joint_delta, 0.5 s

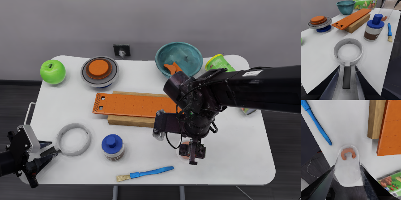R joints 38 102 56 -42 2 -42, 233 -129 74, 0 0 -100, 99 -17 0, 60. L joints 28 109 12 25 58 76, 227 260 32, 51 -69 -52, -82 -57 -5, 35. Camera -33 -27 708, 53 1 -85, 0 -100 -1

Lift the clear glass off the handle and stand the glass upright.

R496506499502497496485 L528410506338503556501
